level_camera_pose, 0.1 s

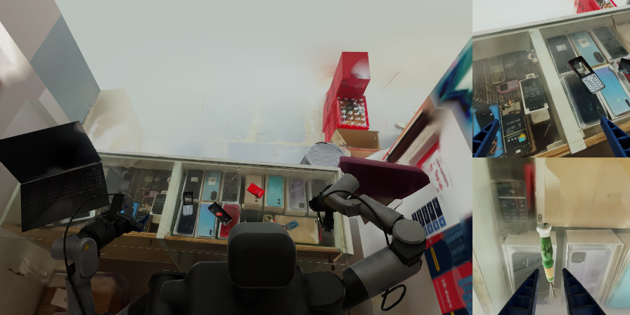R 356 1167 537, 0 98 20, -100 0 3, 24. L -387 1030 457, 33 61 73, 93 -5 -38, 101. Camera 1207, 0 82 57, 100 0 0
R589792384500598520400500503024 L403757364533561573593495462101

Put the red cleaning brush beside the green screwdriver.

R586784383500598520401498511024
